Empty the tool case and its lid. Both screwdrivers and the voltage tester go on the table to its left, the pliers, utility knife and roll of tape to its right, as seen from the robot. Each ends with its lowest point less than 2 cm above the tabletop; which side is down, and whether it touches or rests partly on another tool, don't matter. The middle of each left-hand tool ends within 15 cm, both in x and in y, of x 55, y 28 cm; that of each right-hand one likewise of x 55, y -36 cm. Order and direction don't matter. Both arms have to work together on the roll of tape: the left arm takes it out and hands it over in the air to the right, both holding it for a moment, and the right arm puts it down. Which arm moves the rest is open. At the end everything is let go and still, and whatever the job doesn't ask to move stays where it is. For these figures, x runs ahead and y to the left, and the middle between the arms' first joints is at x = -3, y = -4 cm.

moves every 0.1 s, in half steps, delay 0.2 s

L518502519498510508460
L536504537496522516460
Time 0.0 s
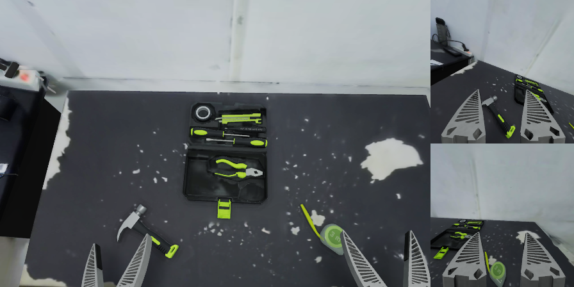C568 R581646259501533594600496500119e560609095 L448656255499540592594469514119e463611096

L545502552495528519460e397582553
L550500557495530521460e387590576
L538496538497522514460
L534496539497520514482
L544502548496526518500
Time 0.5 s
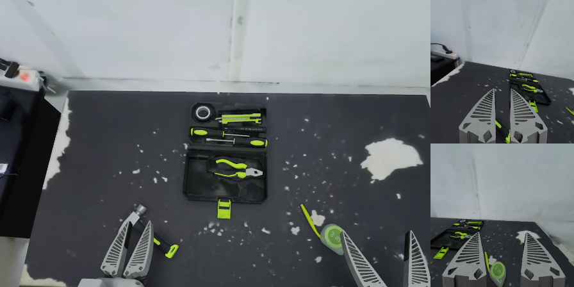C568 R581646259501533594600496500119e560609095 L458657265511545589598483496026e447625107

L530496538499520514500
L530500538499520514500
L540508547493526519500
L528502536497518514500e439526590
L528496540499520514500e436512594
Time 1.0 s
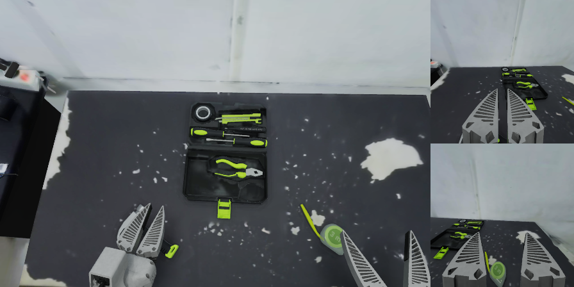C568 R581646259501533594600496500119e560609095 L468659274523551583597496476023e433636128

L538506546495528519500
L547506554494532523500
L544504556494532523500
L537504558494530525500
L526504562495528528500e414410652
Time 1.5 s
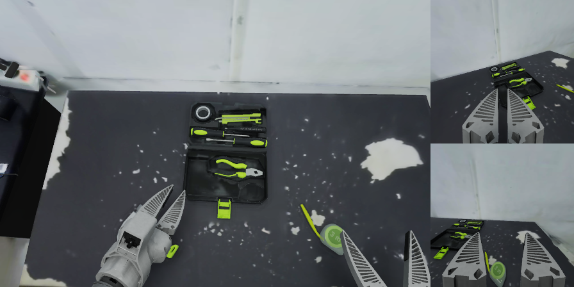C568 R581646259501533594600496500119e560609095 L480660285535558573588507453023e416635158

L521504567498528526500
L524500570498526524500
L517490551501516515500
L512486554503514513500e484428583
L533508551498522518500e490410601
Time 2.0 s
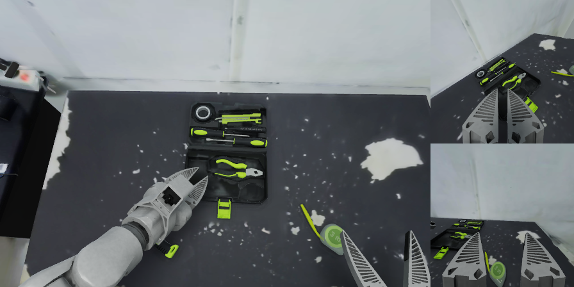C568 R581646259501533594600496500119e560609095 L490663297539568562572519434023e402617191

L516490561501516515500
L519478568503516513500
L537496562500524516500
L528484556501518513500e522432573
L528478562504518511500e530430573
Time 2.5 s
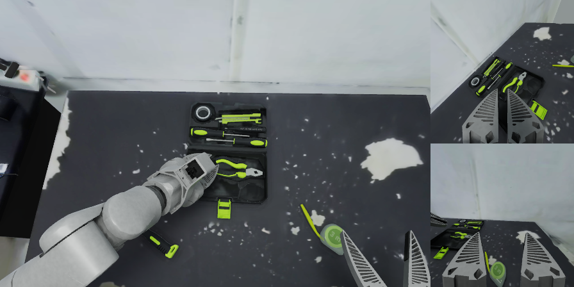C568 R581646259501533594600496500119e560609095 L499670305540578549554524419023e404601212

L541496559499524514500
L532484557502516511500
L538482556502518511500
L545506552498526516500
L536490548502520511500
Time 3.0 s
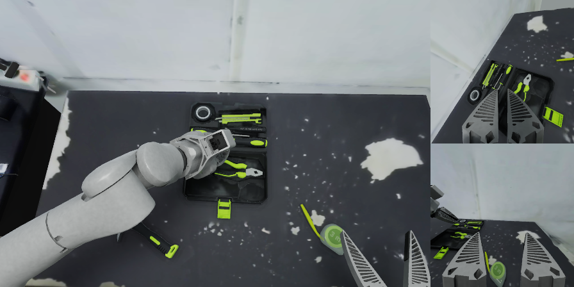C568 R581646259501533594600496500119e560609095 L506672316538584540536527411023e414587229

L540486549502520511500
L546508550496526518500
L541496543499518512500
L543494543500520510500
L540516538496526516500
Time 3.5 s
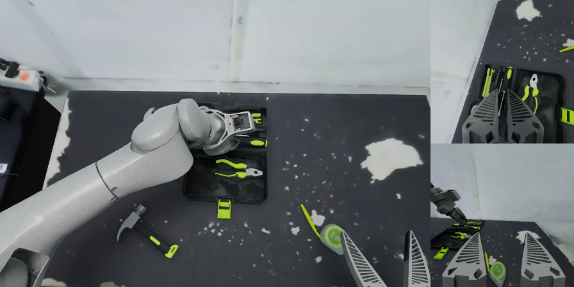C568 R581646259501533594600496500119e560609095 L515674327534589531516528405023e432577241

L537502534499520512500
L533506524500514508500
L522520520498512508500
L521520515499512506500
L520514513499508504500
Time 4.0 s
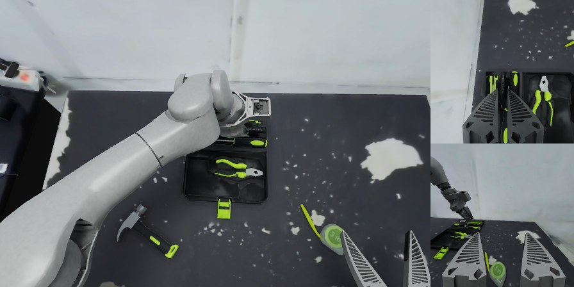C568 R581646259501533594600496500119e560609095 L521679334528593524499525403023e451573246

L513514507
L508516502
L502518499
L502516500
L501516502
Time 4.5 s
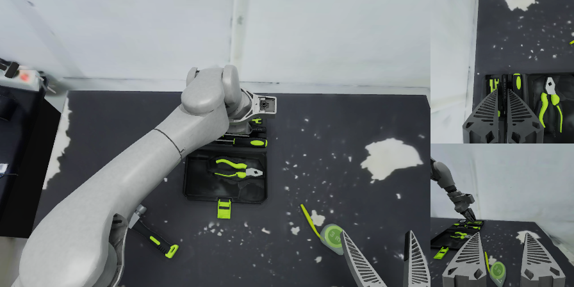C568 R581646259501533594600496500119e560609095 L524682336528593522495524403023e460574247

L502516500
L502514500
L501510502
L500506502
L500504500
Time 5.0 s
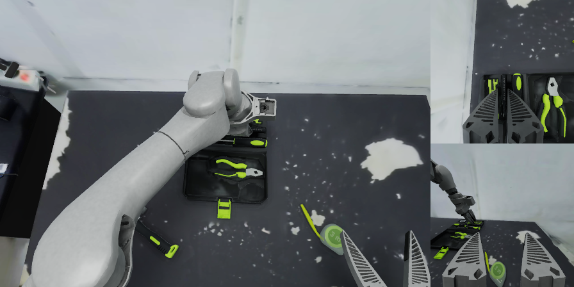C568 R581646259501533594600496500119e560609095 L524684337528593522495524403023e462575247

L500504500
L498504500
L500504500
L498504500
L498504501
L496504501
L496504501
hold
L498504501
L498504501
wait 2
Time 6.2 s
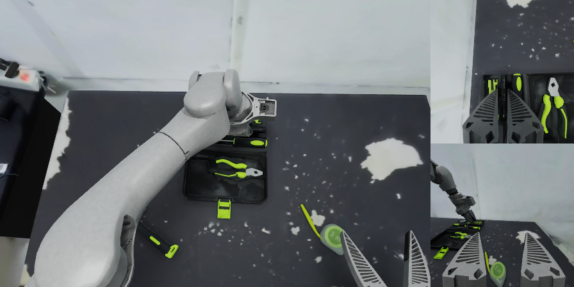C568 R581646259501533594600496500119e560609095 L524685337528593522495524403023e463575247

hold
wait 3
L500504500
L500508500
L500512500501500502500
L500508500
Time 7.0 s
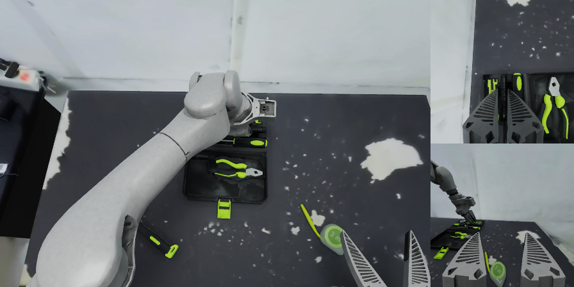C568 R581646259501533594600496500119e560609095 L524686337528593522495525403023e463576246

L500506498
L498510500
L498510500
L498510500
L500510500
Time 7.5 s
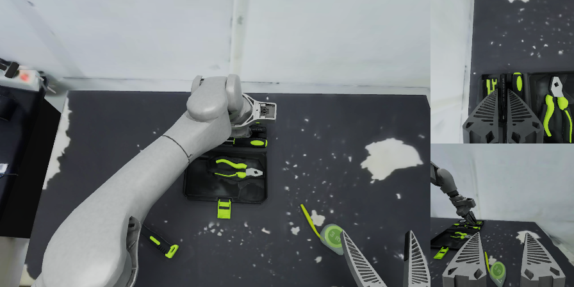C568 R581646259501533594600496500119e560609095 L524688337527594523495525403023e464577246

L500508498
L500506498
L500506500
L500506500
L500506498
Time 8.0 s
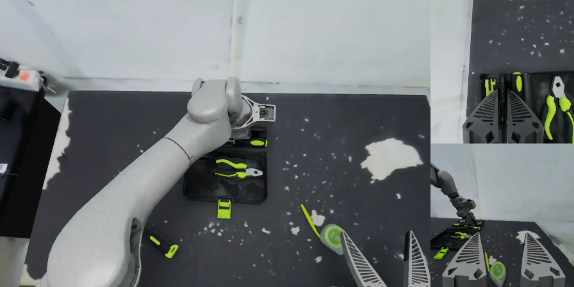C568 R581646259501533594600496500119e560609095 L524690337527594523494525403023e465578246

L500504498500500500495
L500504498500500500495
L500502498498500500490
L498500500498500500491
L500500498500500500494
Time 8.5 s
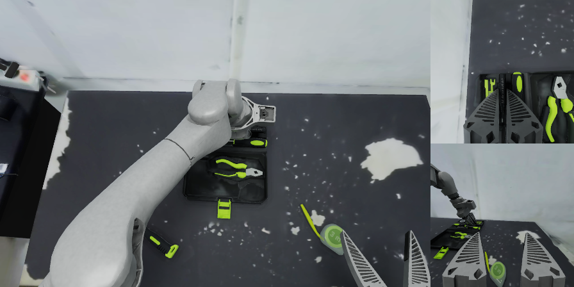C568 R581646259501533594600496500119e560609095 L524691337527594523495525403012e465578246

L500500498500500500494
L498500500500500500495
L496500499500500500495
L496496499500500500505
L496492501
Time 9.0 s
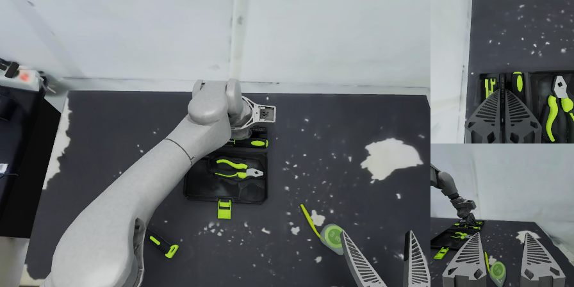C568 R581646259501533594600496500119e560609095 L525691336527593523494526404011e465578246

L496488501
L496486501
L496486501
L496488501
L496488499
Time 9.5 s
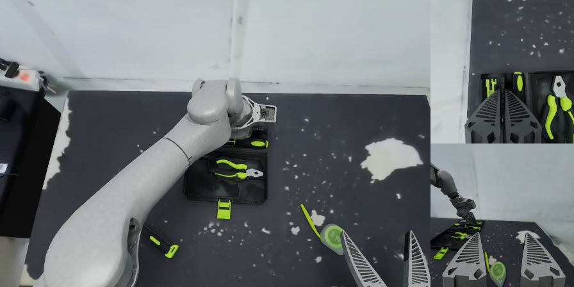C568 R581646259501533594600496500119e560609095 L524689337527593523493526404011e464577246

L498486500
L498486500
L498484500
L499488498
L500494498
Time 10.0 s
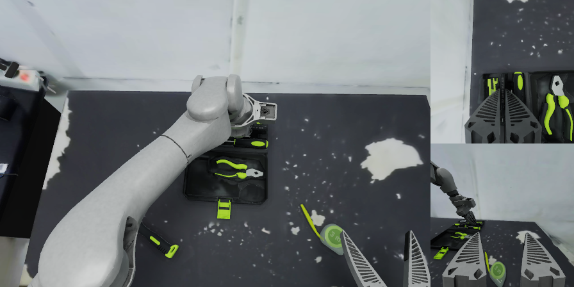C568 R581646259501533594600496500119e560609095 L524686337527593524493526404011e463576246

L500496498
L500496498
L500496498
L500496498
L500496498
L500496498
L500496498
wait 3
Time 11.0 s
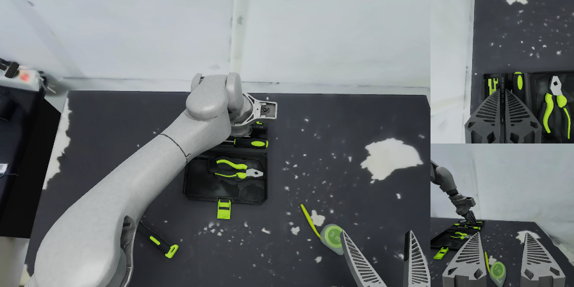C568 R581646259501533594600496500119e560609095 L524686337527593523493526404011e461575247

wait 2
L493480496
L485458492
L461462484
L440476477
L433486478
L433490478
